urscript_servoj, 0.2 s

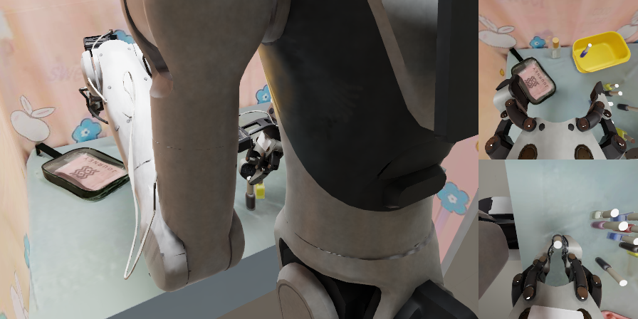R joints -46 -57 10 -120 -49 -7 65, 204 49 82, 0 49 -87, 100 0 0, 15. L joints 89 -85 -94 -127 77 -6 -64, 453 248 212, 80 -11 -59, -12 -99 3, 121. Camera -340 380 582, 72 -40 -57, -48 -88 1
servoj([-0.7953, -0.9928, 0.1707, -2.0917, -0.8561, -0.1266, 1.1422]) # right
rq_move(224) # right
servoj([1.5618, -1.4902, -1.6462, -2.2140, 1.3509, -0.1068, -1.1247]) # left
rq_move(0) # left

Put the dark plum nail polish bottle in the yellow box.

servoj([-0.7646, -0.9964, 0.2052, -2.1494, -0.8024, -0.1047, 1.2079]) # right
rq_move(255) # right
